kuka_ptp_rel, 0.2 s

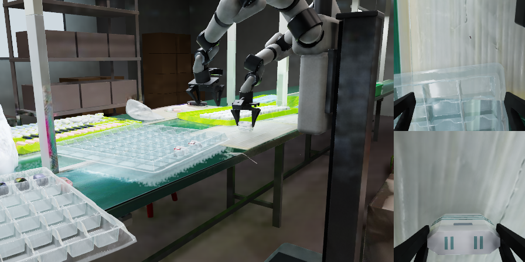R joints -61 19 -90 -116 26 75 -25, 270 32 37, 0 1 -100, 98 19 0, 65. L joints -55 89 -66 -130 17 21 -54, 330 214 142, 1 -34 -94, -100 -1 -1, 89. Camera -451 1287 304, 60 -77 -20, -79 -61 -1

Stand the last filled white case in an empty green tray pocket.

R: PTP_REL {A1 -3.23, A2 1.61, A3 1.69, A4 -3.25, A5 1.89, A6 0.95, A7 -1.28}
R: GRIP(23.6)
L: GRIP(90.0)
